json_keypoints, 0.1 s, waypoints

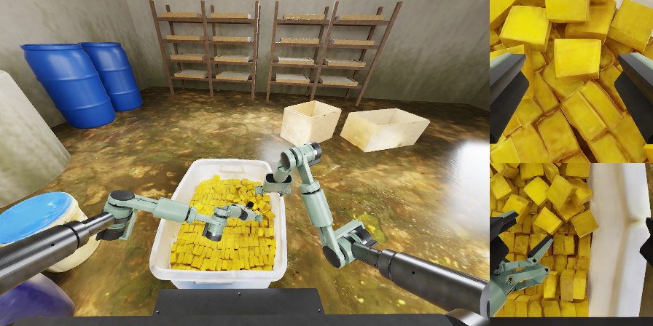R 623 -139 441, 41 -1 -91, -1 -100 1, 75. L 637 -71 283, 52 -42 -75, -61 -79 2, 55. Base. Camera 102 -2 1027, 79 -2 -61, -1 -100 2
{"right": {"points": [573.8, -137.5, 550.8, 623.0, -90.8, 440.9, 622.4, -186.2, 441.5]}, "left": {"points": [574.0, -20.6, 372.7, 613.6, -100.2, 283.8, 659.4, -40.8, 282.6]}, "base": [0.0, 0.0, 0.000]}

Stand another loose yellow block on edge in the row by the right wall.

{"right": {"points": [572.7, -137.4, 550.2, 622.7, -90.8, 440.6, 622.4, -186.2, 441.4]}, "left": {"points": [574.0, -20.6, 372.7, 613.1, -100.9, 283.8, 659.9, -40.1, 282.6]}, "base": [-0.1, 0.0, 0.001]}
